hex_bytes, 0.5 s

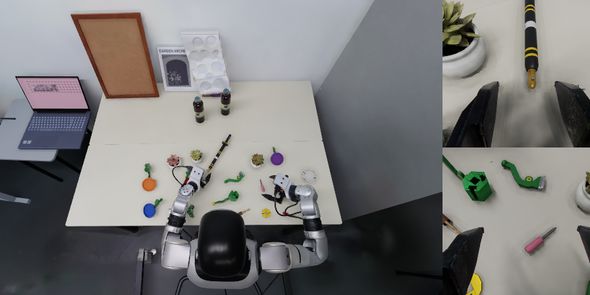R 203 935 278, -72 60 35, 46 4 89, 82. L -72 1004 366, 44 47 77, 87 -2 -49, 48. Camera 1030, 0 90 44, 100 -1 0

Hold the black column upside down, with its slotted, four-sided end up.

8008008008008008000007E581682F7F37ED7EF6B4
